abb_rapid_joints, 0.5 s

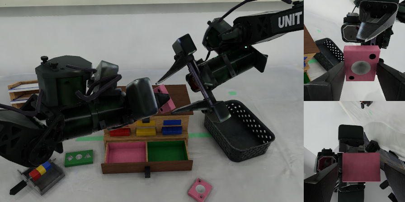R joints 22 111 81 -49 -72 53, 282 -24 263, -32 90 -30, -55 -44 -71, 63. L joints -43 86 31 45 18 -42, 271 -4 260, 47 -87 -16, -56 -44 70, 40. Camera -105 30 561, 78 -4 -62, -5 -100 0
T_ROB_R: MoveAbsJ [22.0,111.3,80.9,-49.5,-71.9,52.9], vmax, fine, tool0;
T_ROB_R: g_MoveTo 63.5;
T_ROB_L: MoveAbsJ [-43.0,86.4,31.3,44.6,17.9,-41.6], vmax, fine, tool0;
T_ROB_L: g_MoveTo 39.8;

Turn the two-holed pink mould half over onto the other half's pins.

T_ROB_R: MoveAbsJ [22.5,111.1,80.5,-47.9,-71.5,54.3], vmax, fine, tool0;
T_ROB_R: g_MoveTo 41.3;
T_ROB_L: MoveAbsJ [-42.8,86.5,31.1,45.1,18.3,-41.7], vmax, fine, tool0;
T_ROB_L: g_MoveTo 29.0;
